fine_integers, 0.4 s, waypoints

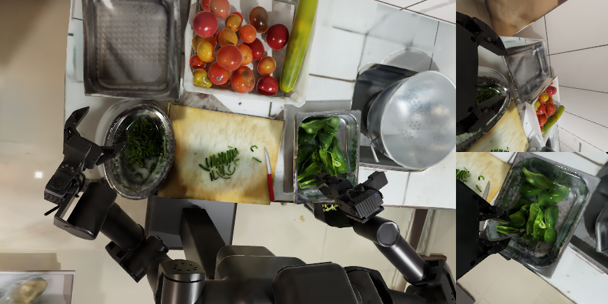R 227 -299 212, 1 0 -100, -81 -58 -1, 42. L 370 443 272, 75 -32 -59, -38 -92 2, 103. Camera 385 339 1195, -8 -26 -96, 14 -96 25
22744,-29869,21241,-27848,14370,-141,4195,37045,44276,27248,25903,-5003,13196,10300

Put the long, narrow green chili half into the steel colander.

22570,-29864,17241,-27982,14352,-49,4181,37044,44276,27248,25903,-5003,13196,10300
